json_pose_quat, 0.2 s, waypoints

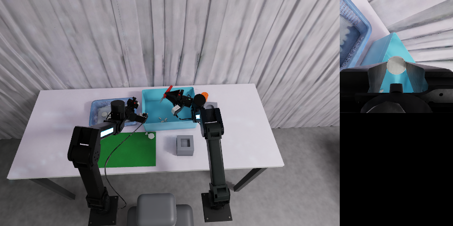R 545 -43 205, 30 94 14, 8 12 -99, 26. L 504 132 180, 82 -34 -46, 26 -49 83, 35. Camera -165 -30 1096, 55 -3 -83, -3 -100 1
{"right": {"position": [0.545, -0.043, 0.205], "rotation": [0.742, -0.651, 0.089, -0.131], "gripper": 0.026}, "left": {"position": [0.504, 0.132, 0.180], "rotation": [0.374, 0.782, 0.341, 0.363], "gripper": 0.035}}

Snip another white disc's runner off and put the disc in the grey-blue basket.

{"right": {"rotation": [0.742, -0.651, 0.089, -0.132], "gripper": 0.025}, "left": {"position": [0.507, 0.164, 0.162], "rotation": [0.289, 0.829, 0.353, 0.323], "gripper": 0.000}}
